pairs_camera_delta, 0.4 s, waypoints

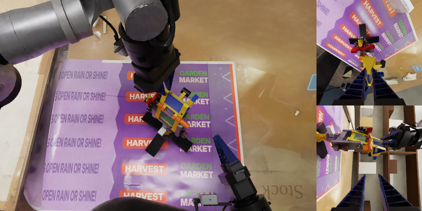R 148 86 657, -46 -85 24, -4 -25 -97, 32. L 18 -38 643, 17 43 89, 64 -73 24, 17. Camera 862, 0 -34 -94

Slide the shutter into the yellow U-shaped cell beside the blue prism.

R: position x=+17 y=+29 z=+5 rotation rx=+0.0 ry=+1.0 rz=-1.3 grip=+1 | L: position x=+0 y=+0 z=+0 rotation rx=-0.1 ry=-0.1 rz=+0.0 grip=-17
